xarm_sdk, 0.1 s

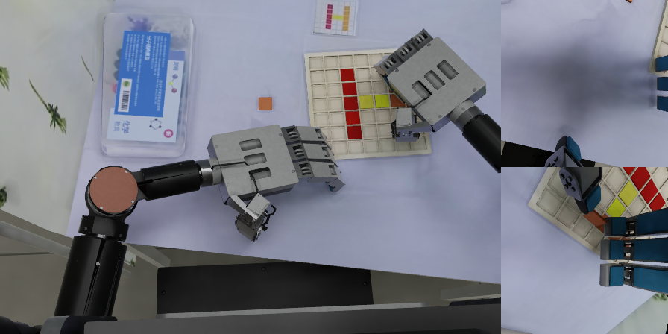R 449 -261 32, 4 -31 -95, -100 4 -5, 12, tips -99 -70 133, -90 -97 126, -59 -104 114, -34 -119 110. L 270 -5 33, -12 15 -98, 70 -69 -19, 142, tips -105 37 147, -155 202 129, -125 219 128, -94 233 127. Camera 85 36 907, 28 -1 -96, -4 -100 0
right.set_servo_cartesian([448.9, -260.9, 32.0, -177.0, -17.9, -93.0])
right.set_gripper_position(69)
right.move_thumb(-98.5, -69.6, 133.1)
right.move_index(-89.9, -97.2, 126.2)
right.move_middle(-59.3, -104.1, 114.0)
right.move_ring(-33.9, -119.1, 109.7)
left.set_servo_cartesian([270.4, -5.3, 32.6, -169.2, -1.2, 45.2])
left.set_gripper_position(830)
left.move_thumb(-104.9, 36.6, 146.9)
left.move_index(-154.9, 201.6, 129.2)
left.move_middle(-125.1, 218.8, 127.9)
left.move_ring(-93.8, 233.3, 127.4)

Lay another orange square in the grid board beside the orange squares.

right.set_servo_cartesian([447.9, -260.1, 21.7, -177.0, -17.9, -92.4])
right.set_gripper_position(66)
right.move_thumb(-99.2, -69.6, 133.1)
right.move_index(-90.3, -97.9, 126.7)
right.move_middle(-59.4, -104.2, 114.2)
right.move_ring(-34.0, -119.3, 109.9)
left.set_servo_cartesian([270.3, -5.3, 32.7, -169.2, -1.2, 45.1])
left.set_gripper_position(832)
left.move_thumb(-104.9, 36.8, 146.9)
left.move_middle(-125.2, 218.9, 127.9)
left.move_ring(-93.5, 232.7, 127.8)
